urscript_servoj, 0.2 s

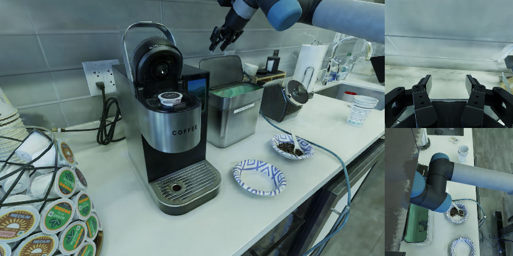R joints -182 -38 27 -119 -85 -5, 958 119 354, 65 6 -76, 9 -100 0, 53. Camera 332 640 435, 73 -47 -49, -54 -84 1
servoj([-3.1788, -0.6651, 0.4661, -2.0705, -1.4870, -0.0949])
rq_move(96)

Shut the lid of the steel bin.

servoj([-3.1760, -0.6587, 0.4617, -2.0690, -1.4890, -0.0924])
